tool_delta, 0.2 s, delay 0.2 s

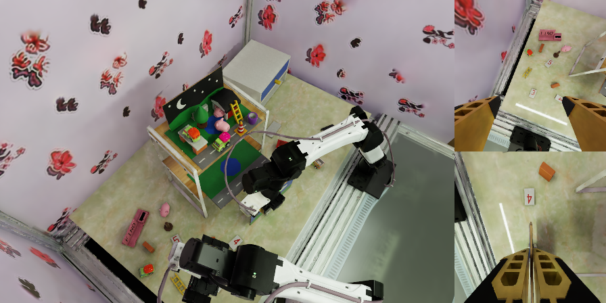R 105 894 332, -20 96 -20, -68 2 73, 3. L -75 753 121, -48 86 14, 27 0 96, 93. Camera 1024, 0 86 52, 100 0 0

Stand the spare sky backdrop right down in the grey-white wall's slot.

R501501503499502499497 L500500500
